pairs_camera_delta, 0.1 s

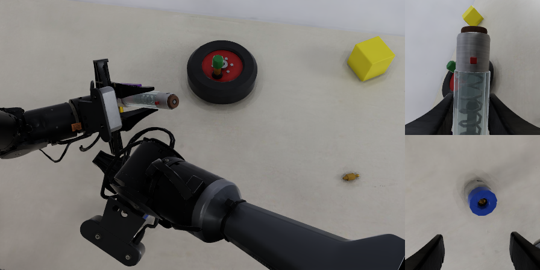R -85 96 622, -11 28 95, -84 -54 6, 63. L -98 -63 716, 83 -25 49, 12 95 29, 30. Camera 722, 0 -49 -87

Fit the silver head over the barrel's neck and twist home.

R: position x=-24 y=+25 z=+42 rotation rx=+2.8 ry=+1.4 rz=-19.1 grip=+1 | L: position x=-3 y=+6 z=+4 rotation rx=-0.6 ry=-1.3 rz=+0.1 grip=-30
